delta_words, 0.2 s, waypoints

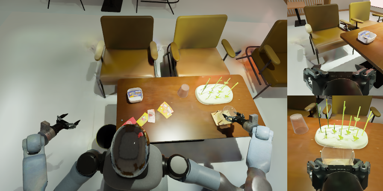R 661 1069 465, -14 67 73, 98 0 19, 91. L -466 1012 405, 35 57 74, 90 1 -43, 103. Camera 1778, 1 87 50, 100 -2 0

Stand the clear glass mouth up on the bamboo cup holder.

R down 18 tipaway 0 close 15
